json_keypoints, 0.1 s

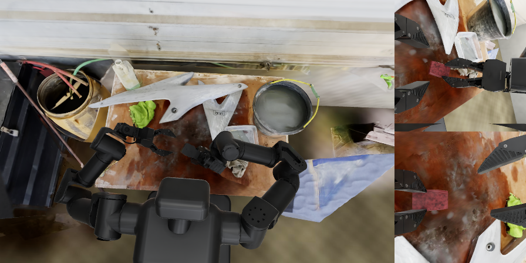R 299 -28 105, 26 31 -91, 90 -41 12, 34. L 326 85 172, 1 -76 -65, -98 14 -17, 68. Camera 61 -46 1273, 29 1 -96, 7 -100 1
{"right": {"points": [267.1, -65.0, 214.3, 274.4, -16.8, 101.4, 322.8, -38.8, 107.8]}, "left": {"points": [325.1, 176.2, 249.6, 282.7, 90.8, 164.4, 368.7, 78.6, 179.4]}}

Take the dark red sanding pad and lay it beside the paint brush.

{"right": {"points": [288.7, -42.8, 226.0, 295.2, 4.0, 113.0, 341.4, -8.7, 120.9]}, "left": {"points": [325.2, 176.1, 249.6, 282.3, 90.9, 164.4, 368.9, 78.5, 179.5]}}
